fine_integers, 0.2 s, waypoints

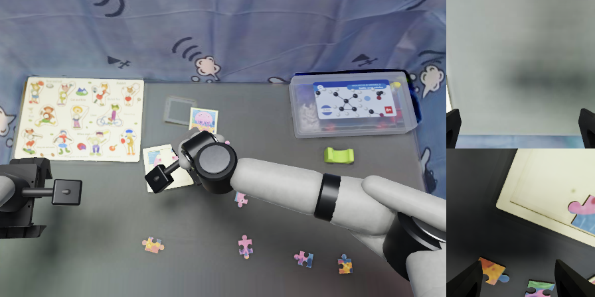R 397 41 52, -1 0 -100, 81 58 0, 53. L 302 331 138, 0 0 -100, -100 -4 0, 89. Camera 230 -6 743, 29 -1 -96, 1 -100 1
39669,4143,5237,-14370,-27869,5,5282,30195,33135,13786,-22641,21749,-4,8933

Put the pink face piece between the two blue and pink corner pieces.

39266,2867,5229,-13337,-28452,-68,5344,30187,33151,13798,-22638,21772,84,8933
